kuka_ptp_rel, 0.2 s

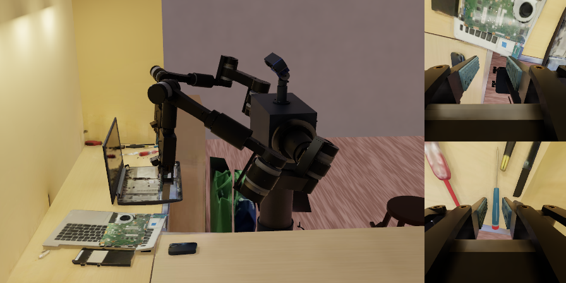R joints 14 31 -83 84 102 7, 520 -480 24, 9 -18 -98, 26 -94 20, 26. L joints -29 54 -64 78 -110 144, 531 325 149, 9 0 -100, 8 -100 1, 47. Torso joints 270. Base. Camera 578 1723 832, -14 -93 -34, -99 15 0

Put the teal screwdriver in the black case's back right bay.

R: PTP_REL {A1 -0.05, A2 -0.07, A3 -0.03, A4 -0.05, A5 -0.06, A6 -0.01}
R: GRIP(0.0)
L: GRIP(47.6)
